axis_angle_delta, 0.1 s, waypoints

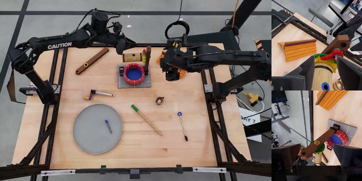R 122 -152 247, 60 36 -72, -76 -2 -65, 79. L 200 -3 250, -2 -95 -32, -85 -16 50, 29. Camera -304 6 933, 36 -2 -93, -2 -100 2

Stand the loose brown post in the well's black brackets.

right position: -0.1 -0.1 0.0; rotation: 0.08 0.11 -0.99 0.3; gripper: 8.0
left position: 1.0 1.0 -1.0; rotation: -0.43 0.83 0.36 0.3; gripper: 2.9
